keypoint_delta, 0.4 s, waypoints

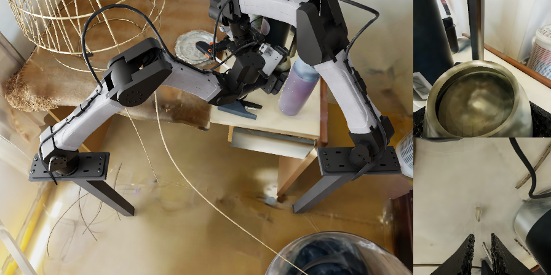R 127 724 638, 29 96 3, 81 -26 52, 21. L 206 688 577, 73 28 62, 65 1 -76, 78. Camera 748, -2 90 44, 100 2 0

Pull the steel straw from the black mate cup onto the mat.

R503509501493501497501500500 L500500500482500522518500479
